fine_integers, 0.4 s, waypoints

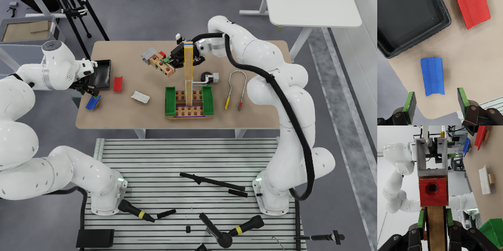R 525 114 187, -50 87 0, -1 0 -100, 32. L 406 508 88, 0 0 -100, -32 -95 0, 66. Camera -192 -1 1043, 41 1 -91, 0 -100 -1
52492,11410,18673,-15298,-4028,4116,3166,40638,50826,8765,30991,-5092,-32,6576

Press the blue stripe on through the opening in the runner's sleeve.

52489,11400,18665,-15294,-4012,4123,61,40428,51470,8140,31163,-4502,8,6603
